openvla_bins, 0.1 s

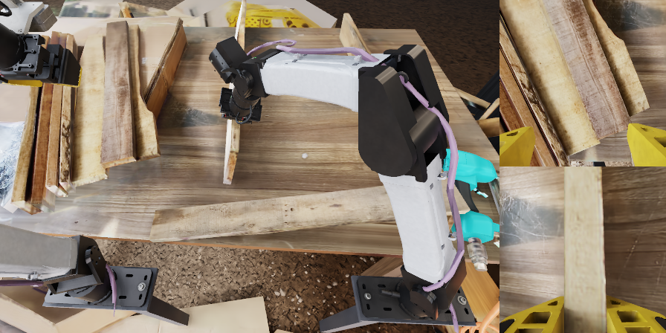R -38 -139 674, -21 9 97, 97 16 19, 22. L -352 -155 449, 4 16 99, 100 2 -4, 65. Camera 565, -2 -59 -81

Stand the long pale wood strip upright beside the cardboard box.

121 131 131 131 134 117 0 128 128 128 128 128 128 177
